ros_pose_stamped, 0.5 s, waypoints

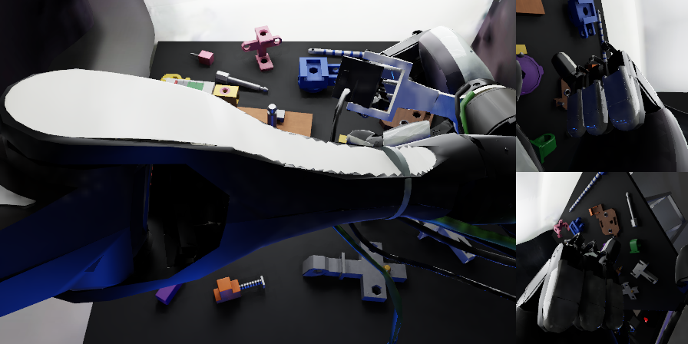R 438 -319 183, 0 0 -100, -56 -83 0, 61, tips 39 115 69, 42 29 76, 23 74 5, 38 72 -9, 49 71 -26. L 466 -81 74, 12 36 -93, 94 -33 -1, 31, tips 34 -100 74, 34 -42 77, 17 -76 7, 31 -76 -4, 42 -80 -24. Camera 138 46 463, 56 0 -83, -4 -100 -3
right_pose: {position: {x: 0.4383, y: -0.3186, z: 0.1834}, orientation: {x: 0.956, y: -0.295, z: 0.000, w: 0.002}}
right_gripper: {position: 0.0609}
right_thumb: {thumb_x: 0.0387, thumb_y: 0.1152, thumb_z: 0.0693}
right_index: {index_x: 0.0417, index_y: 0.0291, index_z: 0.0760}
right_middle: {middle_x: 0.0230, middle_y: 0.0743, middle_z: 0.0045}
right_ring: {ring_x: 0.0380, ring_y: 0.0718, ring_z: -0.0095}
right_little: {little_x: 0.0493, little_y: 0.0705, little_z: -0.0260}
left_pose: {position: {x: 0.4660, y: -0.0806, z: 0.0741}, orientation: {x: -0.800, y: -0.568, z: -0.154, w: 0.114}}
left_gripper: {position: 0.0313}
left_thumb: {thumb_x: 0.0338, thumb_y: -0.1002, thumb_z: 0.0743}
left_index: {index_x: 0.0343, index_y: -0.0422, index_z: 0.0765}
left_middle: {middle_x: 0.0172, middle_y: -0.0764, middle_z: 0.0074}
left_ring: {ring_x: 0.0310, ring_y: -0.0756, ring_z: -0.0038}
left_little: {little_x: 0.0423, little_y: -0.0795, little_z: -0.0242}

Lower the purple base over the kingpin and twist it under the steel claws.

right_pose: {position: {x: 0.4384, y: -0.3187, z: 0.1834}, orientation: {x: 0.955, y: -0.295, z: 0.000, w: 0.003}}
right_gripper: {position: 0.0660}
right_thumb: {thumb_x: 0.0388, thumb_y: 0.1144, thumb_z: 0.0692}
right_index: {index_x: 0.0418, index_y: 0.0297, index_z: 0.0759}
left_pose: {position: {x: 0.4723, y: -0.0651, z: 0.0337}, orientation: {x: -0.798, y: -0.570, z: -0.158, w: 0.113}}
left_gripper: {position: 0.0294}
left_index: {index_x: 0.0342, index_y: -0.0414, index_z: 0.0767}
